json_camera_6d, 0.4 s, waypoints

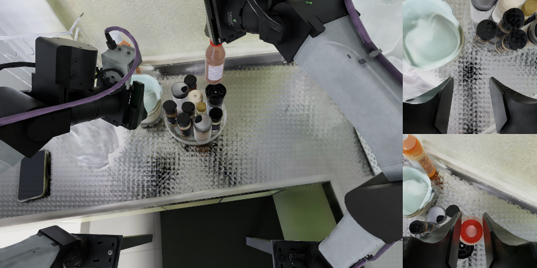R 28 -246 465, -49 -49 72, 83 -50 22, 29. L -162 -61 494, 35 -28 90, 88 42 -21, 49. Camera 618, 0 -42 -91
{"right": {"position": [0.028, -0.246, 0.465], "rotation": [-0.252, -0.711, -0.656, 0.835, -0.503, 0.224], "gripper": 0.029}, "left": {"position": [-0.162, -0.061, 0.494], "rotation": [0.320, -0.862, -0.392, 0.881, 0.423, -0.211], "gripper": 0.049}}

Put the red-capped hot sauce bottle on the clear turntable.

{"right": {"position": [0.031, -0.237, 0.481], "rotation": [-0.269, -0.742, -0.614, 0.835, -0.497, 0.236], "gripper": 0.015}, "left": {"position": [-0.171, -0.055, 0.497], "rotation": [0.303, -0.875, -0.376, 0.898, 0.395, -0.194], "gripper": 0.049}}
